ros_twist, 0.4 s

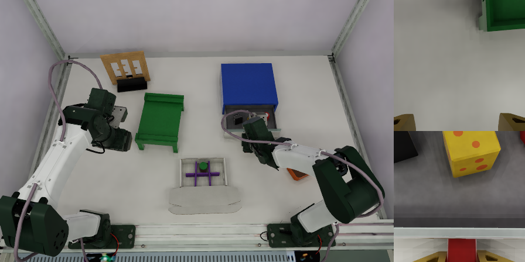R 324 -186 34, 63 0 -77, 0 -100 0, 14. L 250 256 153, 26 -5 -97, -17 -98 0, 47. Camera -168 6 954, 50 0 -87, -1 -100 -1

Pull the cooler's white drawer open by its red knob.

right_twist: {linear: {x: -0.001, y: 0.001, z: 0.000}, angular: {x: 0.00, y: 0.00, z: 0.00}}
right_gripper: {position: 0.007}
left_twist: {linear: {x: 0.000, y: 0.000, z: 0.000}, angular: {x: 0.00, y: 0.00, z: 0.00}}
left_gripper: {position: 0.048}
